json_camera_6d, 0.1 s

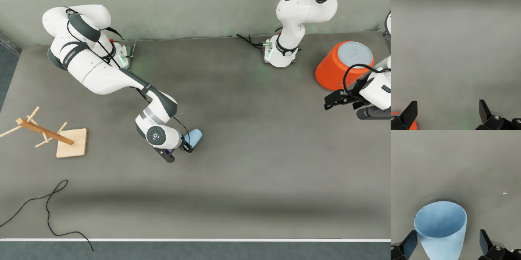R -58 60 1022, 22 12 97, -72 -65 25, 89. L 474 -75 645, 3 28 96, -100 2 2, 89. Camera 1047, -5 -33 -94
{"right": {"position": [-0.058, 0.060, 1.022], "rotation": [-0.653, 0.755, 0.059, -0.724, -0.645, 0.245], "gripper": 0.089}, "left": {"position": [0.474, -0.075, 0.645], "rotation": [0.008, 0.960, -0.279, -1.000, 0.015, 0.024], "gripper": 0.089}}

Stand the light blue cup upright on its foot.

{"right": {"position": [-0.049, 0.071, 1.033], "rotation": [-0.589, 0.766, 0.257, -0.724, -0.642, 0.254], "gripper": 0.089}, "left": {"position": [0.474, -0.075, 0.645], "rotation": [0.008, 0.960, -0.279, -1.000, 0.016, 0.024], "gripper": 0.089}}
